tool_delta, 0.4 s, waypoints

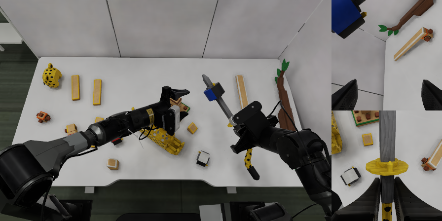R 229 599 226, -20 86 48, 81 -13 57, 15. L 70 623 324, 82 32 47, 2 81 -59, 71. Camera 856, 1 90 43, 100 -2 0

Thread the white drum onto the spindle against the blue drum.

R496499500500501498485 L483511509497486461506
